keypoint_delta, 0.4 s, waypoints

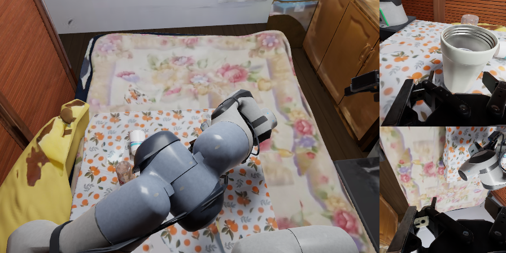R 424 500 496, -29 85 43, -96 -29 -7, 88. L -8 885 519, -84 44 -32, -35 -1 93, 88. Camera 958, 0 78 62, 100 0 0

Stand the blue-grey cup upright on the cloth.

R499499500503501501503503500 L521417532510523500501501498
